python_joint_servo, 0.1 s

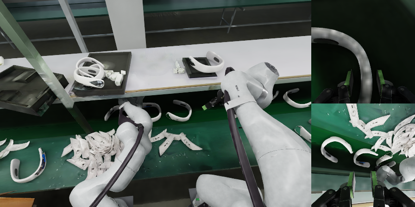R joints -16 -38 -2 -137 27 105 128, 394 -295 442, 25 39 -89, -52 83 22, 32. L joints -41 81 53 -65 -20 134 -75, 797 267 8, 24 58 -78, 90 -43 -4, 48. Camera -81 21 1073, 64 -4 -76, -10 -99 -3
right.servo_j([-0.286, -0.662, -0.035, -2.392, 0.467, 1.830, 2.226])
right.gripper.move(0.032)
left.servo_j([-0.710, 1.406, 0.930, -1.142, -0.354, 2.345, -1.304])
left.gripper.move(0.048)

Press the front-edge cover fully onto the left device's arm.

right.servo_j([-0.286, -0.664, -0.035, -2.392, 0.465, 1.825, 2.226])
left.servo_j([-0.710, 1.399, 0.923, -1.150, -0.360, 2.355, -1.301])
